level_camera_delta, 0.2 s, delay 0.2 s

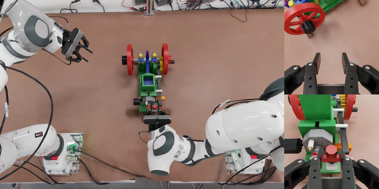R 44 887 231, -1 51 86, 100 1 0, 33. L -295 742 467, 42 91 0, -46 21 -86, 43. Camera 1042, -3 94 33, 100 3 0

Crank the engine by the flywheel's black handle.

R500496500501500500499 L500500500500500500499
